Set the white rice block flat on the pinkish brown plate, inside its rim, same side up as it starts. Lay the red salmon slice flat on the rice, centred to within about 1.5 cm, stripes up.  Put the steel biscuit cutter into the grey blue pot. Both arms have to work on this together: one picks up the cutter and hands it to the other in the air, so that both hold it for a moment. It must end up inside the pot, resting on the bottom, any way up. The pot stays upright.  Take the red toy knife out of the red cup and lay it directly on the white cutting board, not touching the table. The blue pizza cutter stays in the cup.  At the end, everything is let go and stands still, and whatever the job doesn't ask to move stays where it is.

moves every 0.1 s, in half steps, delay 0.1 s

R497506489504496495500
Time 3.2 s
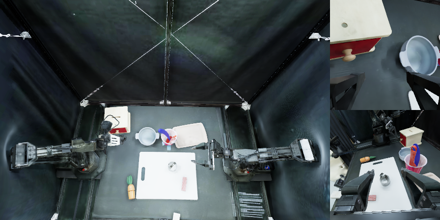C563 R543749305402520506510517598062 L442778339546575548411541521062

R494512477507490490500
R489518459511482482500
R483520445515476477500
R481522436516472473500
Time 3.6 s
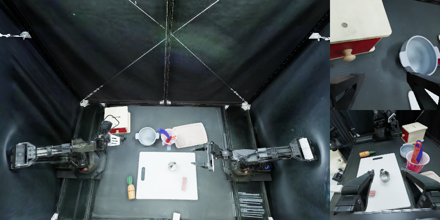C563 R543752302404529502505511599062 L442778339546575548411541521062

R480522434516470473500
R480522434516470473500
R480522434518468474500
R480522434518468474495
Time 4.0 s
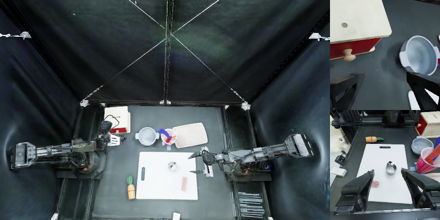C563 R540758292412546490489501599062 L442778339546575548411541521062

R482520434520468475495
R482520434520468475500
R481520436519468476500
R481520436517466476500
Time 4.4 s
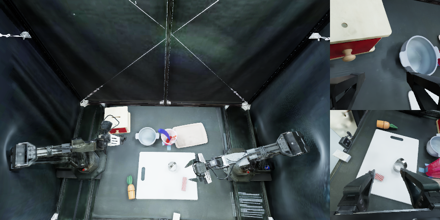C563 R538764281424562481470492595057 L442778339546575548411541521062

R482518434515466477500
R482520434513466477500
R482516432514466479500
R482518432514466479495
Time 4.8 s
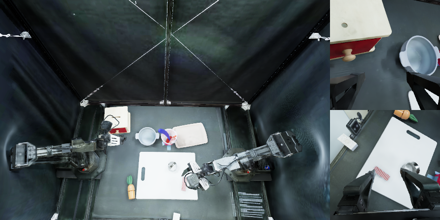C563 R535770272440576475449489586057 L442778339546575548411541521062

R483516430514464479495
R483518430512464479500
R483516430510464480500
R483516428510462480500
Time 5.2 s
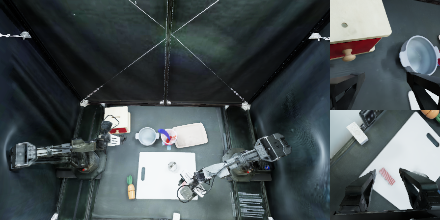C563 R533776262459587472431490572053 L442778339546575548411541521062

R484514427509462482500
R484514427508460481500
R483512424507460483500
R483512422504460487500
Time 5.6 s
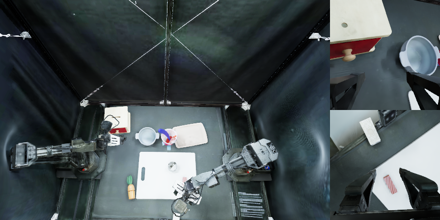C563 R530782251478593471415496553053 L442778339546575548411541521062

R483510422503460490500
R488498442501472496500
R490498449498478499500
R489496453496480505500
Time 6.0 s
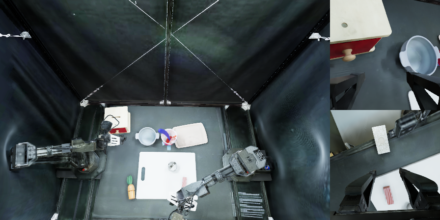C563 R528787242491595472406502534053 L442778339546575548411541521062

R491498452496480505500
R490492455496482507500
R494486465496488505500
R494488471496492505500
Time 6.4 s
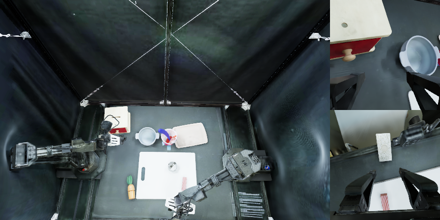C563 R526790237494595471403501524053 L442778339546575548411541521062

R495488474497494503500
R495490474497494503500
R496490472497494503500
R496488470496492505500
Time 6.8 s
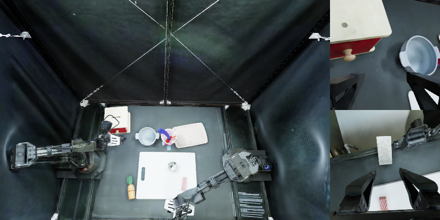C563 R526792235495596471402501522053 L442778339546575548411541521062

R495486474496492505500
R496484478494494505500
R497478480494498505500
R497478482
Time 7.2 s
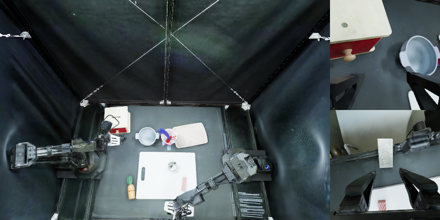C563 R526793233496596471402501519053 L442778339546575548411541521062

R497476482
R498478485
R497476482
R498478485
R498478485
R498476485
R497476482
R498478485
R498476485
R498476485
R497486474496498505500
R497496466494500507500
R501500467494500505500
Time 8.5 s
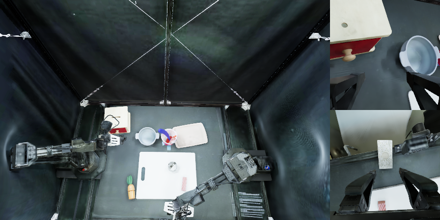C563 R525794232495595470402501519053 L442778339546575548411541521062

R502504473
R502506480
R504506480497500503500
R504502485
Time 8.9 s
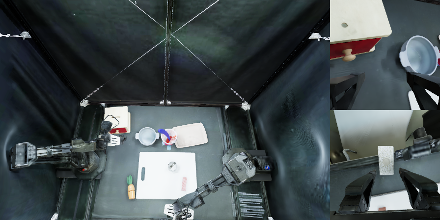C563 R525796229493595469402499519053 L442778339546575548411541521062

R506504487
R508508488
R507510490
R512510489
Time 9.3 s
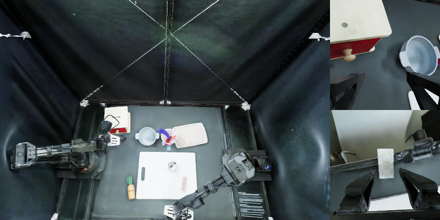C563 R525798228492595469402498519053 L442778339546575548411541521062

R509502490500498500460
R509496490500498500460
R509494492498498499461
R506494493498500501466
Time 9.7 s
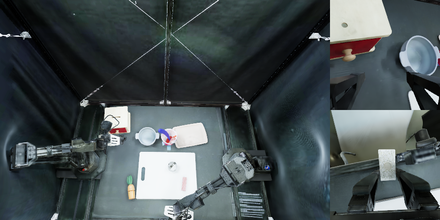C563 R525800228492595469402499520035 L442778339546575548411541521062

R507494492500500500466
R506494493500500500466
R506494493
R506492493
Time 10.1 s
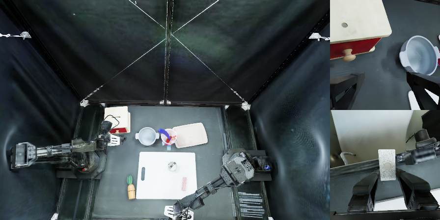C563 R525800227492595468402499520035 L442778339546575548411541521062

R508494494
R508494494
R506492493
R506492493
R506492493
R506492493
R506492493
R506492495
R506492495
R506494495
R506492495
R508468502
R512446510
R519424541498494501490
R525414572497492503490
R524430588497494503490
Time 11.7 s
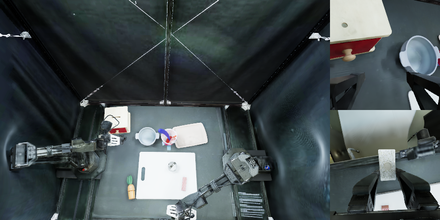C563 R529793231494595469401499516035 L442778339546575548411541521062

R522450590498496501490
R521462583
R517474557498498499490
R516478559498498501490
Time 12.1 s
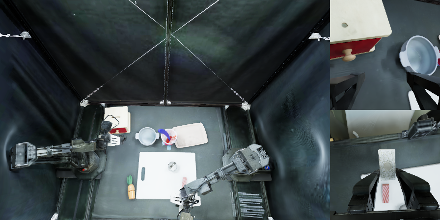C563 R534785245495595469401499512035 L442778339546575548411541521062

R520482568498496501490
R520480581498496501490
R512484560
R514488560498498499490
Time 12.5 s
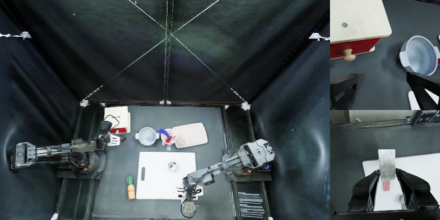C563 R537782256496595468400498508035 L442778339546575548411541521062

R520490568500496500490
R521488583498496499490
R513492562
R513494562498500499490
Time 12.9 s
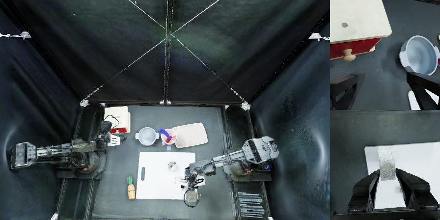C563 R540781267497595468400498504035 L442778339546575548411541521062

R518496568498496499490
R522496581498496499490
R515496563
R517498561499500498490
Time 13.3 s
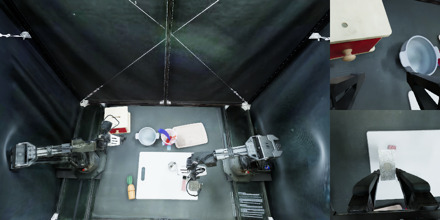C563 R543780279498595468400498501035 L442778339546575548411541521062

R520498568499496498490
R521500583499496498490
R517502563
R515502563501498498490
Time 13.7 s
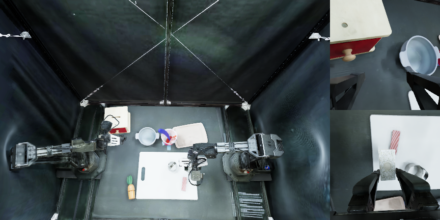C563 R546780290499595468400498498035 L442778339546575548411541521062

R518502568501494498490
R519502585
R514502565498500499490
R513504564498498499490
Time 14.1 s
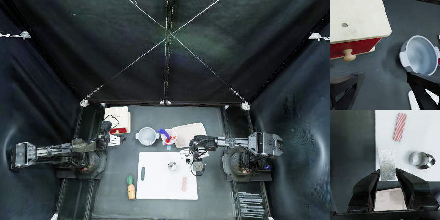C563 R549780302500595469400498494035 L442778339546575548411541521062

R513504570499494498490
R513504585
R506504566499500498490
R504506566498498499490
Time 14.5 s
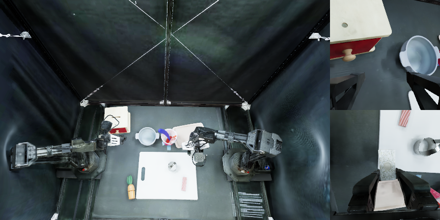C563 R551780313502595469400499491035 L442778339546575548411541521062

R502506571498494499490
R504508587499496498490
R503506568
R499508566500498500490
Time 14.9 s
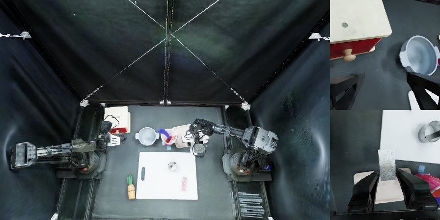C563 R552781325503595469401499487035 L442778339546575548411541521062

R497512574498494499490
R495512588498494499490
R499510568
R500514558
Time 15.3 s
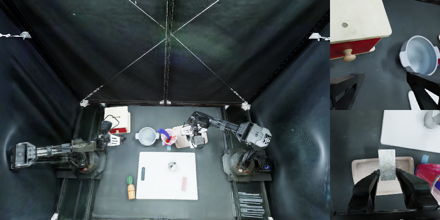C563 R551783337504595469401499483035 L442778339546575548411541521062

R497518553501498498490
R499520552501496498490
R501516548
R501512540
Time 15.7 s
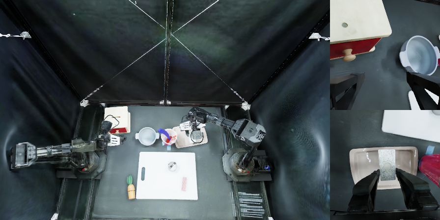C563 R551786345505595469402499481035 L442778339546575548411541521062

R500506527
R503510520
R501512517
R501516519
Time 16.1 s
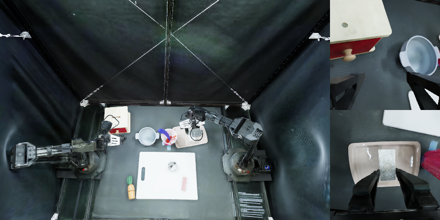C563 R551787348506595469402500480035 L442778339546575548411541521062

R500514521
R503514520500500500490
R503516520
R501510517
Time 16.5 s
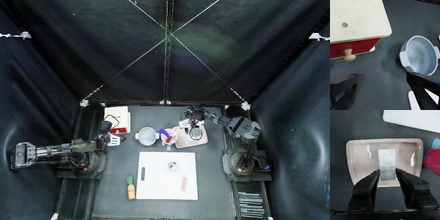C563 R550790350506595469402500480035 L442778339546575548411541521062

R502504513
R501502511
R504500509
R504500509
R504500509
R501500511
R504500509
R504500509
R504500509
R504500509
R504500509
R502500507
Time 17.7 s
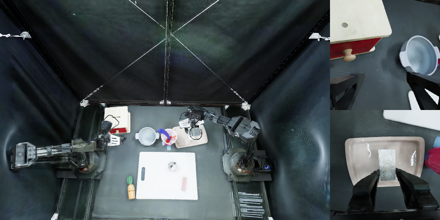C563 R550791351506595469402500480035 L442778339546575548411541521062

R500500506
R503502505
R501500504
hold
R501500504
hold
R501498504
hold
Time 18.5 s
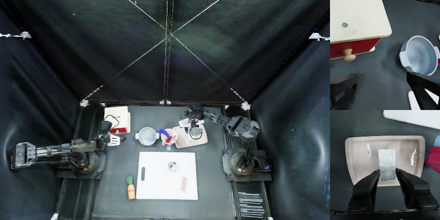C563 R551791351506595469402500480035 L442778339546575548411541521062

hold
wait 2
R500512508498500501490
R500524515
R500530513
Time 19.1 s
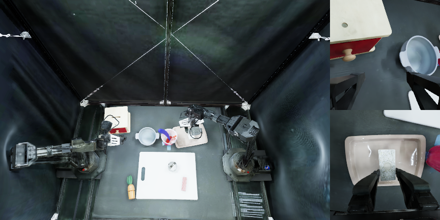C563 R551792352506595469402500480035 L442778339546575548411541521062

R501532504
R503528497
R507528490
R508520488
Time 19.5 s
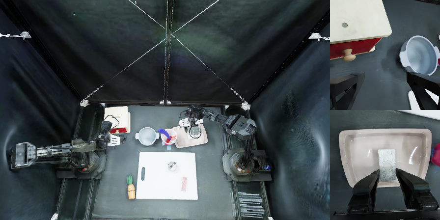C563 R551797354505595469402499480035 L442778339546575548411541521062

R505512489
R505506491497498497519
R505504491499498498519
R504504493498500499515
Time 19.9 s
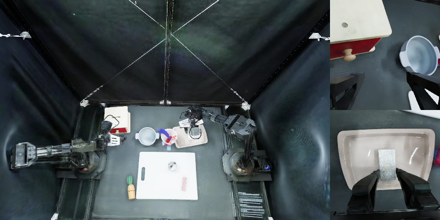C563 R551798353505595469402499480044 L442778339546575548411541521062

R502502494
R502502494
R504502495
R504502495
R503478488
R503454482
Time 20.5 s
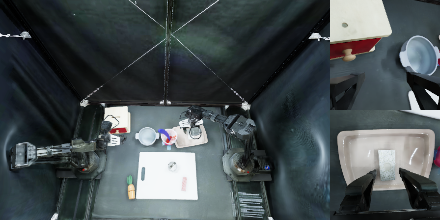C563 R551798353505595468402499480052 L442778339546575548411541521062

R505448456504504499500
R505452435508508500500
R504462422510506501500
R502478415510506501500
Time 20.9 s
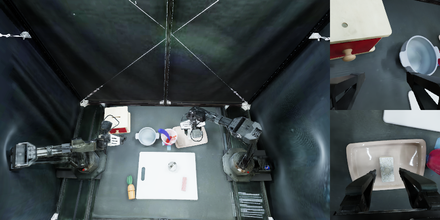C563 R552791347505595470401500484052 L442778339546575548411541521062

R501490413510508501500
R500496408511508499500
R501498434506504500500
R500500435506504500500
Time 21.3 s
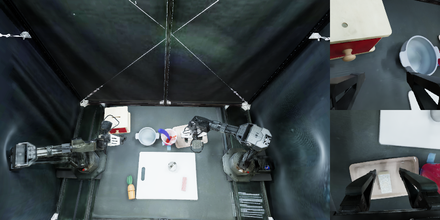C563 R551789333503597476401500489052 L442778339546575548411541521062

R500502429508508500500
R496502413510508501500
R498502435506504500500
R496502436506504500500
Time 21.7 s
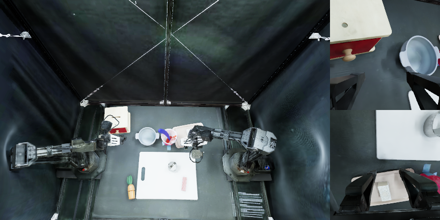C563 R550788321502598480400501494052 L442778339546575548411541521062

R496502430509508498500
R492502412511508499500
R496502434506502500500
R496502436506504500500
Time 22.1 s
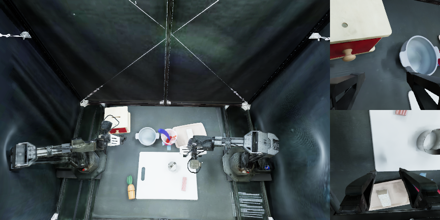C563 R548788309501599485400501500052 L442778339546575548411541521062

R494500434508508500500
R489500416510506501500
R493502438508502500500
R486498440508504502500
